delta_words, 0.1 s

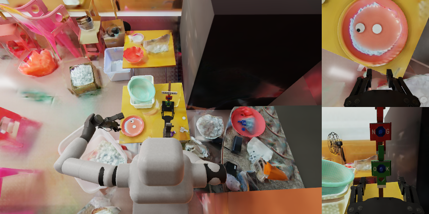R 56 1211 591, 6 -26 96, 100 1 -6, 63. L -328 1288 482, 38 91 18, 42 1 -91, 29. Camera 1414, 0 89 46, 100 0 0

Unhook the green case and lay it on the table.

R right 2 up 6 away 21 tipaway 0 open 1 L open 1
